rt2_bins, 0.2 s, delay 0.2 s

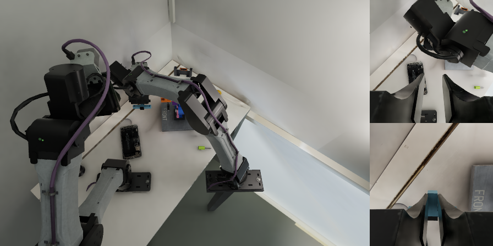R 319 150 74, 55 2 -84, 1 -100 -2, 13. L 164 182 325, 85 -9 -51, 0 -99 17, 26. Camera -192 -8 837, 47 -2 -88, -2 -100 1

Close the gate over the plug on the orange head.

0 127 123 149 131 126 153 255 128 128 128 128 128 128 177
